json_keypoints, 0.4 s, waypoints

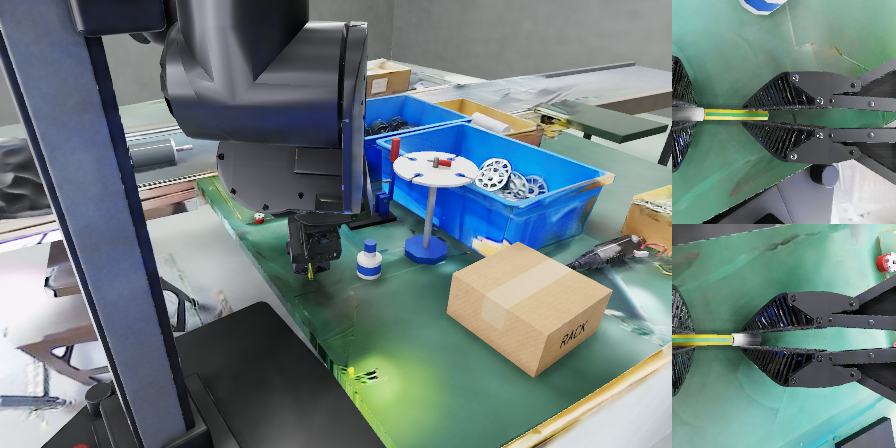R 124 -35 16, 25 52 -82, 90 -44 0, 7. L 149 16 16, -25 -51 -82, -90 43 0, 9. Camera -246 -626 523, 51 70 -50, 81 -59 0
{"right": {"points": [94.0, -96.8, 114.0, 112.4, -28.9, 15.9, 136.5, -40.7, 15.9]}, "left": {"points": [179.1, 77.6, 114.8, 136.1, 22.0, 16.5, 162.1, 9.5, 16.4]}}

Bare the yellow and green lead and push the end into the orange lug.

{"right": {"points": [91.4, -97.6, 113.6, 113.7, -31.3, 15.6, 131.6, -40.3, 15.6]}, "left": {"points": [188.0, 99.5, 113.8, 149.6, 42.3, 15.1, 167.6, 33.5, 15.2]}}
